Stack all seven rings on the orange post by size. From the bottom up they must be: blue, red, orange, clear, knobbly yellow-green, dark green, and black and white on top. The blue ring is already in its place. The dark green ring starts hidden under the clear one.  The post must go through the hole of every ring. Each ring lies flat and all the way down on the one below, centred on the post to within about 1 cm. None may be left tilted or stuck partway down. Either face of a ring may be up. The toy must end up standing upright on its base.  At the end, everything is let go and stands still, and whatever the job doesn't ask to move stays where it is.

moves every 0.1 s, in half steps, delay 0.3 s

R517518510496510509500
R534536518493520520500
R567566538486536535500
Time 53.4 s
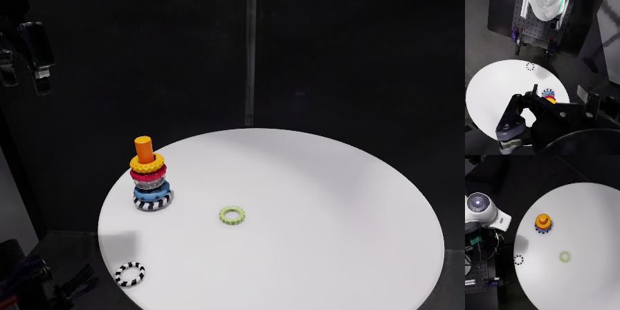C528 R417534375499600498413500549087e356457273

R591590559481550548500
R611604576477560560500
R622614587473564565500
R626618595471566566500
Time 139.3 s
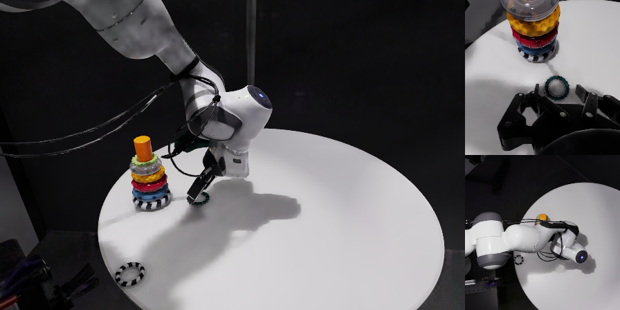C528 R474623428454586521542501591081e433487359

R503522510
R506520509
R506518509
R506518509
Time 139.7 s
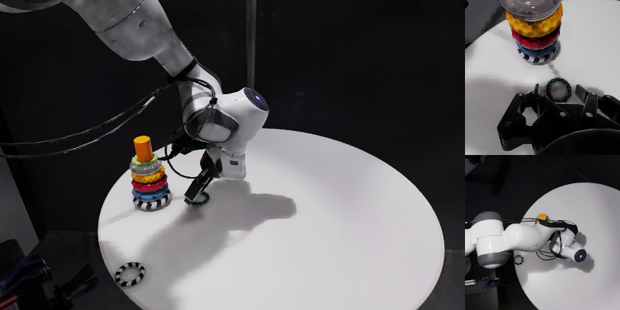C528 R472624428454586521542501591081e433488359

R506518509
R506518509
R503514510
R506508509
R507500508
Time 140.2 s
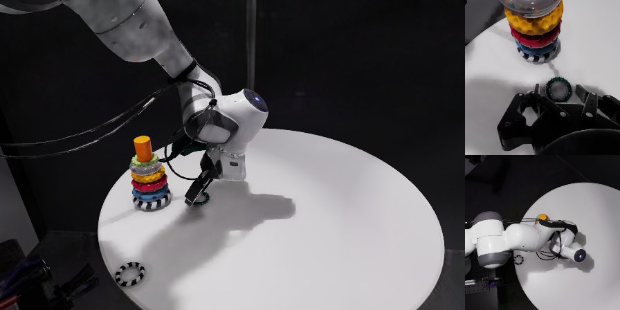C528 R473625428454586521542501591081e433488360

R506496505
R503496502
R501496498
hold
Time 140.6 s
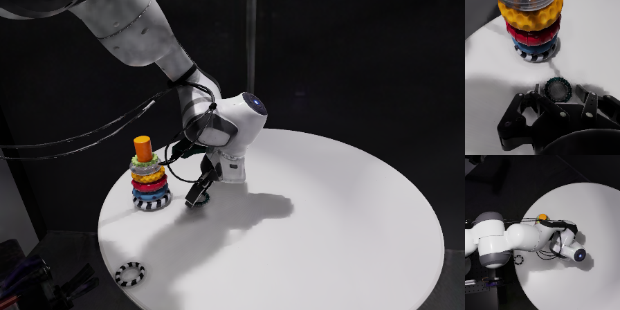C528 R473627430455587521542500591081e433490360

R497498498
R497498498
R496498499
R497498498
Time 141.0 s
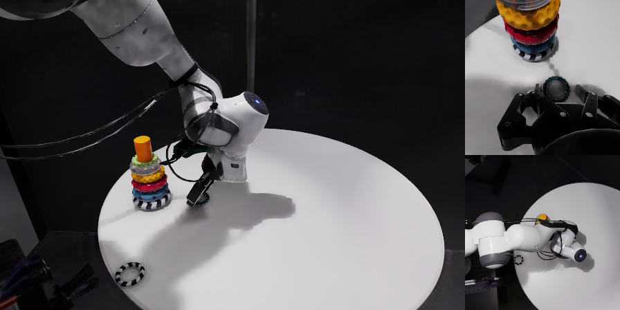C528 R474627430455587521542500591081e433490360

R497498498
R497498498
hold
hold
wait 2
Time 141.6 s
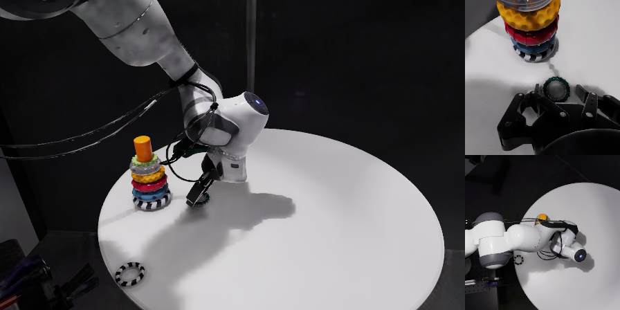C528 R473627430454586522542500591081e434490360

R501500498498502499463
R501500498498502499463
R501500498498502499463
R501500498498502499479
R500500497498500499479
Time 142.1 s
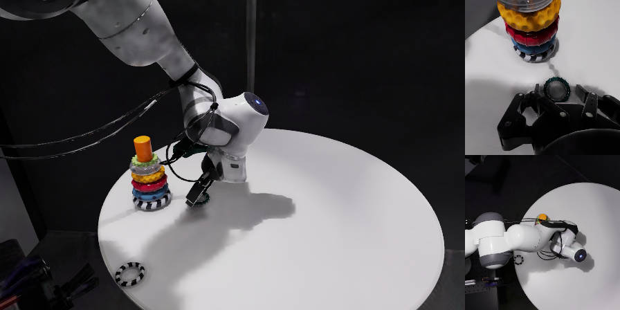C528 R473627430454586521542500591073e434490360

R500500497498500499479
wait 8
R498474499
R498446499
R484400505
R466360509
R449332511
R436320512
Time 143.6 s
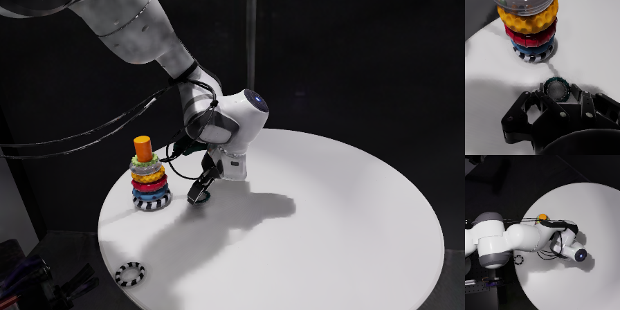C528 R474624431455587522543500590065e432488359

R433318509
R432324507
R423336499
R415348493
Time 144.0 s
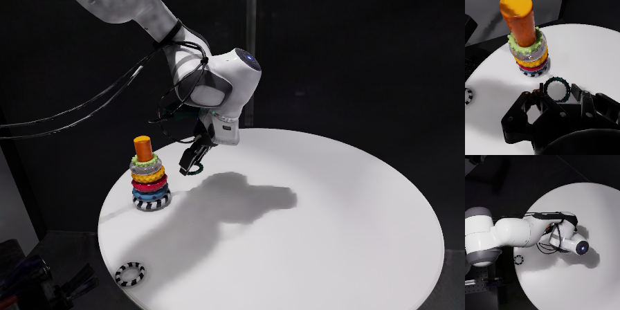C528 R468601435455587522543499590065e425475355

R398398473
R387442454
R397486447
R416510452
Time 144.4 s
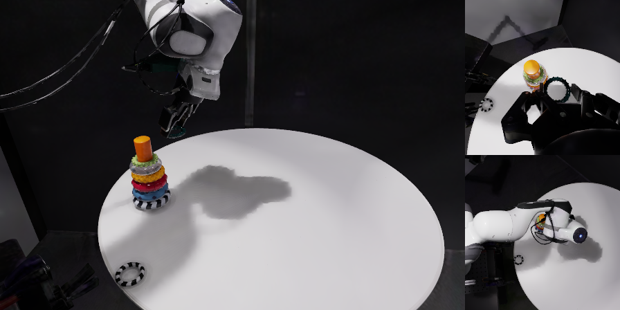C528 R457577438455587522543499590065e414462346

R449522471
R471524486
R487518500
R496512509
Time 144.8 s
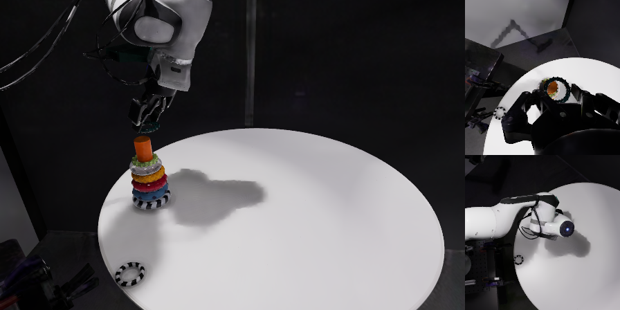C528 R444572431454587520542501591065e406455339

R498504513507502500490
R498500516507500500490
R500498517507500500490
R498496519507500500490
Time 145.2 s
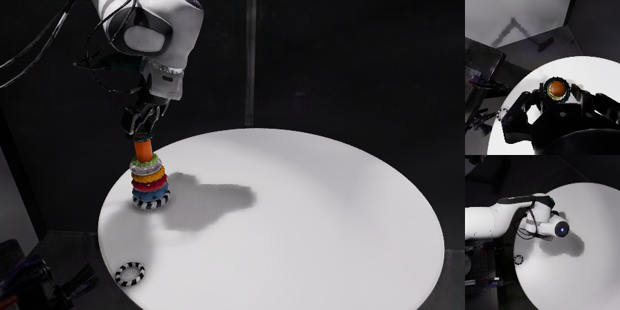C528 R440577428455587518542503591065e405454338

R498496519507500500490
R498496519507500500490
R498496516507500500490
R500498510
R502498504
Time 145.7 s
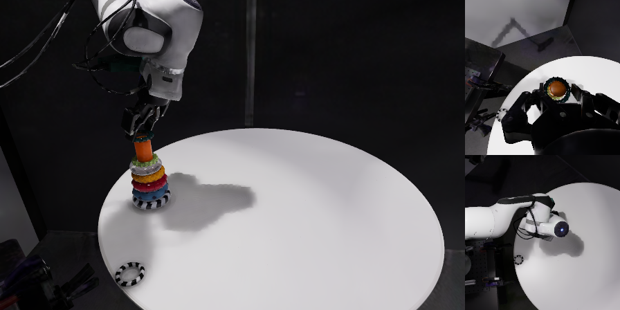C528 R440577428455587519543503590065e405454338

hold
hold
hold
hold
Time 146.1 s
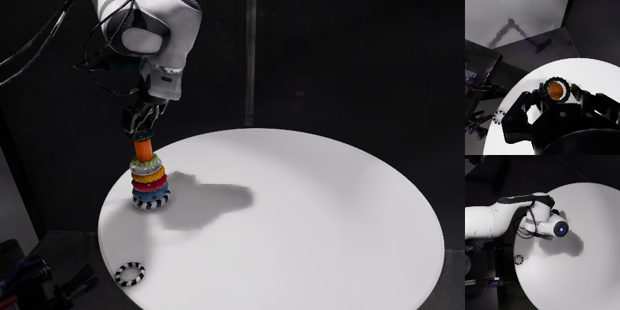C528 R440577430455587521543500590065e405454338

hold
hold
hold
hold
